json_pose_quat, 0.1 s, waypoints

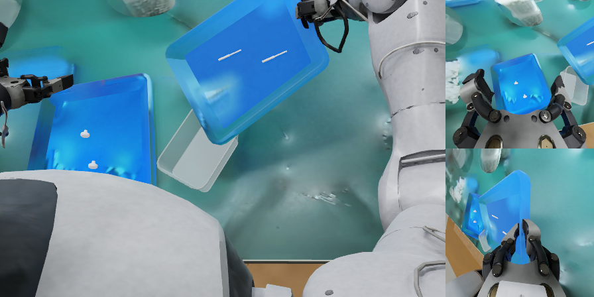R 596 -179 197, 44 60 -66, 43 -79 -43, 6. L 451 288 240, 79 -14 -60, -16 -99 2, 121. Camera -3 -192 858, 43 19 -88, 7 -98 -17
{"right": {"position": [0.596, -0.179, 0.197], "rotation": [0.286, -0.900, -0.148, -0.293], "gripper": 0.006}, "left": {"position": [0.451, 0.288, 0.240], "rotation": [0.045, 0.893, -0.065, 0.444], "gripper": 0.121}}

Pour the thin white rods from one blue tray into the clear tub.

{"right": {"position": [0.604, -0.171, 0.201], "rotation": [0.287, -0.898, -0.152, -0.296], "gripper": 0.000}}
